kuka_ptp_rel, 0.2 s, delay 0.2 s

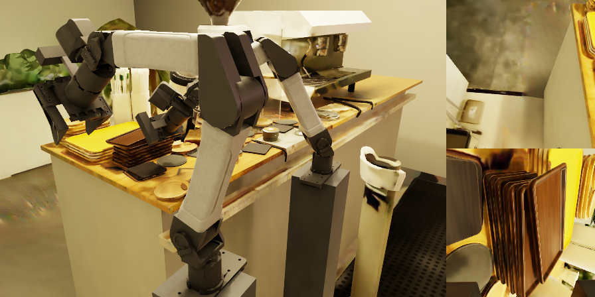R joints 41 118 88 -20 38 -54, 454 -90 108, 78 -14 -61, 61 -9 79, 27. L joints 1 72 72 -40 1 1, 341 311 233, 77 0 -64, 0 -100 0, 74. Camera -338 736 481, 53 -77 -36, -82 -57 0

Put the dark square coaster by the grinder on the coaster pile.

R: PTP_REL {A1 -0.47, A2 -4.13, A3 -5.21, A4 1.01, A5 1.17, A6 1.91}
R: GRIP(27.8)
